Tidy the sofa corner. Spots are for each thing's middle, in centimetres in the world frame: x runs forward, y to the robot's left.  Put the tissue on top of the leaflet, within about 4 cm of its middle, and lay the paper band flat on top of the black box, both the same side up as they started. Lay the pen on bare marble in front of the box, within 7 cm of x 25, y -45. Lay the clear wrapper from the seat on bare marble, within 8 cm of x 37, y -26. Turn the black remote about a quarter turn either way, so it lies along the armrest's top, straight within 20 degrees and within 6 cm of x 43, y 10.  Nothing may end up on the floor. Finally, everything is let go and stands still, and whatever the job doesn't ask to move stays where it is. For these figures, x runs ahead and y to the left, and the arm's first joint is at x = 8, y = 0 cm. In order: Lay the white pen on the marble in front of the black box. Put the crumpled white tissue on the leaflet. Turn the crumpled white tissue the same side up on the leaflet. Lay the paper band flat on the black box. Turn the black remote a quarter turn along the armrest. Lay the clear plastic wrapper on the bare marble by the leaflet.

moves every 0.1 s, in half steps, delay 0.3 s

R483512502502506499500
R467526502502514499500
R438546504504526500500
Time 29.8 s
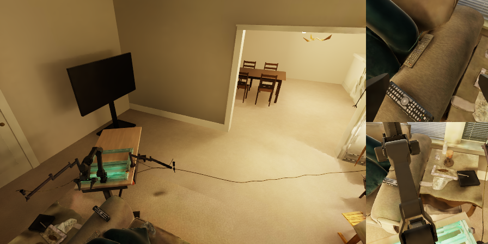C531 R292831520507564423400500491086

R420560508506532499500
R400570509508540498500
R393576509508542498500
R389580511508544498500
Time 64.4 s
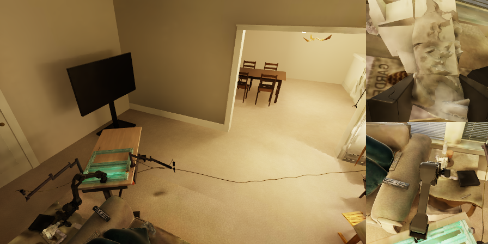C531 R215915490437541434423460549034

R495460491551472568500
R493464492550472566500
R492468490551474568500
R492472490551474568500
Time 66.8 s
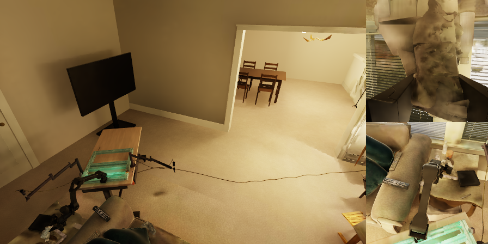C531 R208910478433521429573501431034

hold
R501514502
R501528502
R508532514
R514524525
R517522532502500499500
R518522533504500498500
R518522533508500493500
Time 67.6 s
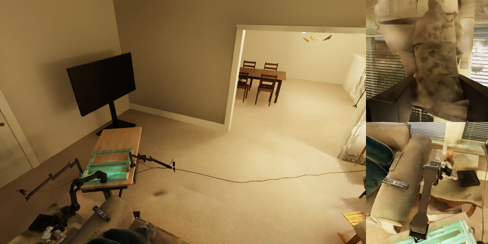C531 R209915481433521429573501431034

R516524532510500490500
R515528528515500485500
R515530528520500482500
R514532526524500478500
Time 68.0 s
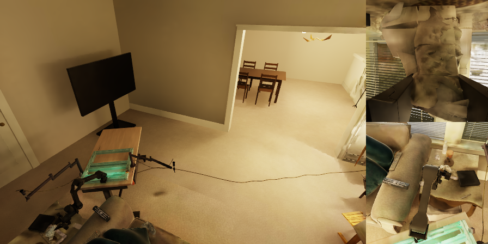C531 R213919487434527430573501431034

R511534524526500477500
R508532518524500478500
R507528512522500479500
R504516507512500489500
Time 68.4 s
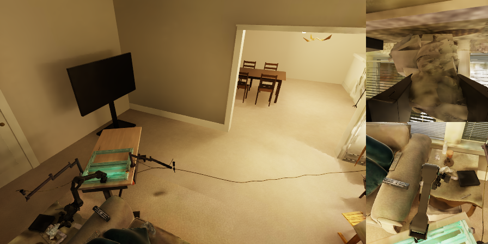C531 R216925493439546436573501431034

R501504502
hold
hold
hold
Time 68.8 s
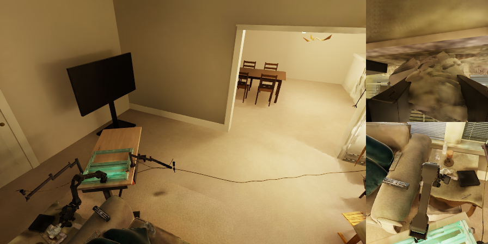C531 R217928494443557440573501431034

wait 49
R491488489501500497500
R487478477
R481484465503502496500
R479498461504500495500
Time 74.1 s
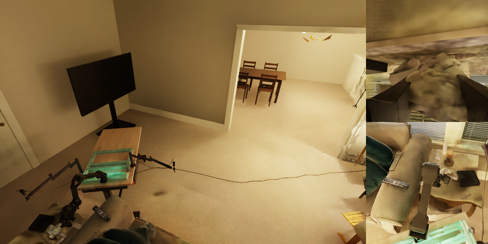C531 R216928494443558441573501431034

R486514475506500494500
R495526491506500494500
R500520500504500495539
R500504500502500499538
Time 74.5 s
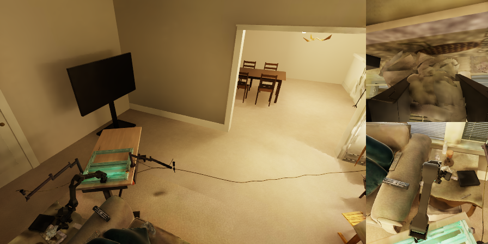C531 R212927488445561443572501431034

R499498498500500500526
R499496498
R501496497
R499496498
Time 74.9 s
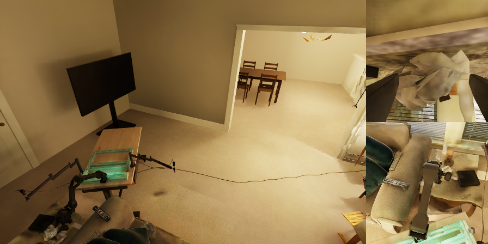C531 R213930488446564445573501431074

hold
hold
hold
hold
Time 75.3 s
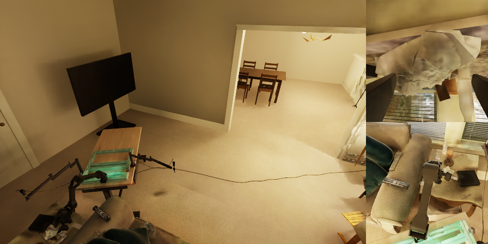C531 R213930488446564445573501431073

hold
hold
hold
hold
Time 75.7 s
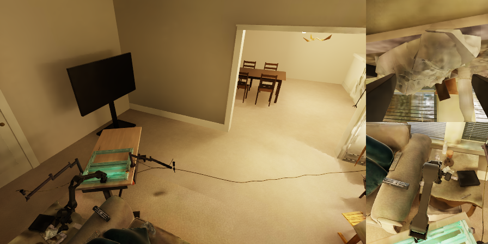C531 R213930488446563445573501431073

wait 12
R506480506506498494500
R514458513512496489500
R536444528518504467500
R554440541523514446500
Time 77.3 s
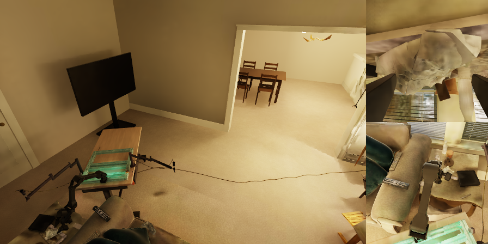C531 R213929488447565445573502431073

R570470544520538432489
R575502541517556431489
R579520539520570437500
R578520537523572442500
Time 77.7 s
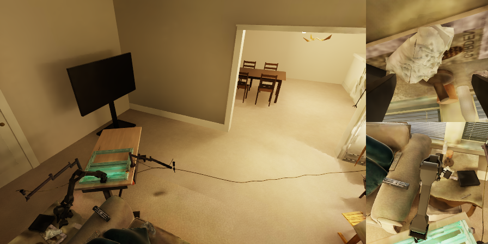C531 R222918495466585460563489423063

R569520535527572453500
R564520533529568461500
R548514524522550474500
R533510518516536484500
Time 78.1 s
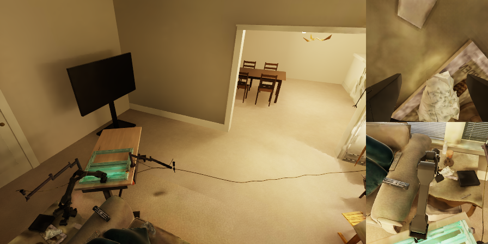C531 R237921502487598487511489401062

R516504507508516493500
R505502502504506498500
hold
hold
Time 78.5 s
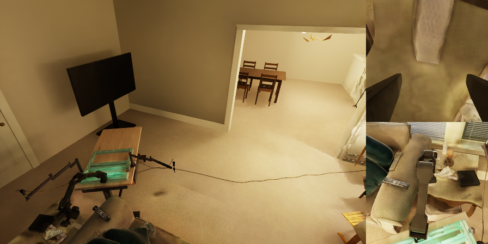C531 R244922506498600502482502402062

hold
hold
R499518503
R498536505
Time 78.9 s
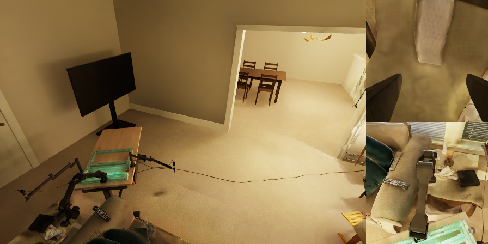C531 R244922506498600502483502401062

R499550507500498500500
R499554510
R499554507
R500554504
R499540503
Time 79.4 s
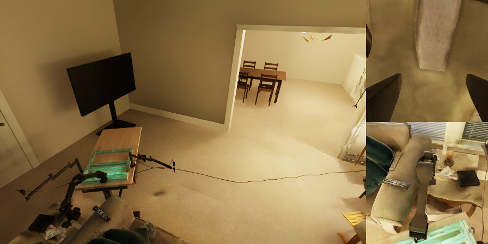C531 R244931507497600502484501401062

R500528500
R500522500
R500520500
R500512500
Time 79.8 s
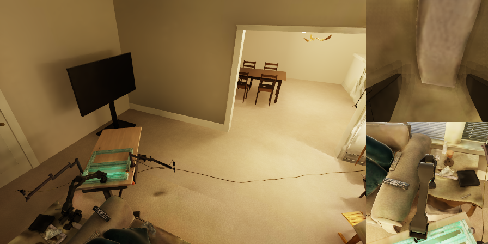C531 R244939508497600502484502401062

R499504498
R500504500
hold
hold
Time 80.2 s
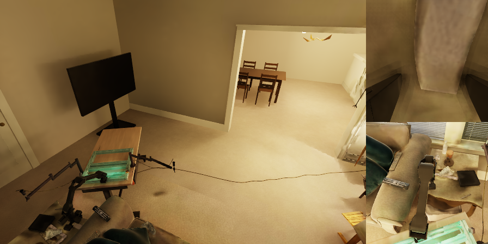C531 R244941508497600502484501401061

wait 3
R501500502
R501498502
R499500503502498499495
R498500501502498499495
R496500502501500502492
R496500502500500500492
R498500501500500500495
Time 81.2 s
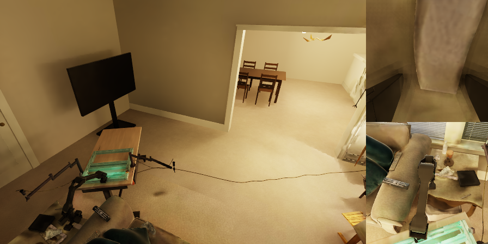C531 R243941508498600502485502401054

R498500501500500500492
R500500500500500500492
R500500500500500500492
R500500500500500500494
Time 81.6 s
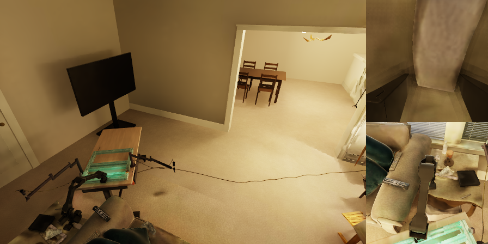C531 R243941508498600502484502401041

R500500500500500500495
hold
hold
hold
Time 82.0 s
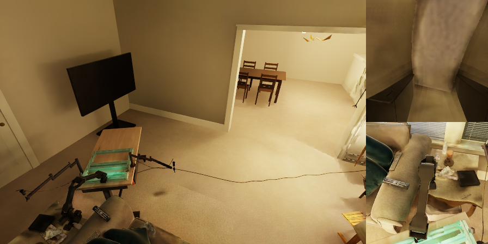C531 R243941508498600502484502401037

R498486501500500500506
R498472501
R491454505
R483444507
R483452507
R487464505
